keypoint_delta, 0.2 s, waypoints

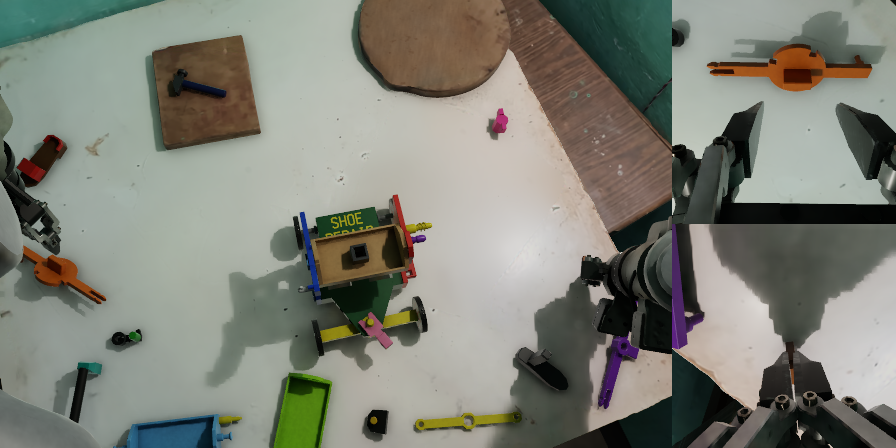R 380 908 241, 3 97 25, -99 -1 13, 6. L -410 817 266, -5 98 -17, -86 4 51, 52. Camera 922, 0 94 33, 100 0 0

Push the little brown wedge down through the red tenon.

R498481502490502497501501496 L500500500504500498496500502
